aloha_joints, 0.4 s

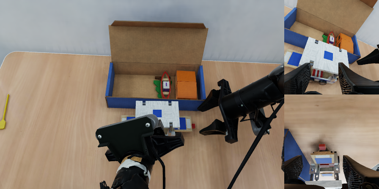R joints -19 106 -60 38 67 53, 301 -114 62, -1 59 -81, -100 -1 1, 63. L joints -65 67 -14 -86 -44 20, 239 24 121, 86 -15 -49, 9 -89 44, 43. Camera -30 23 655, 56 4 -83, 7 -100 0
[-1.142, 1.169, -0.240, -1.506, -0.769, 0.345, 0.44, -0.340, 1.849, -1.042, 0.663, 1.174, 0.917, 0.64]

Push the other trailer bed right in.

[-0.191, 1.032, -0.316, -1.171, 0.208, -0.161, 0.55, -0.340, 1.849, -1.042, 0.663, 1.174, 0.917, 0.64]
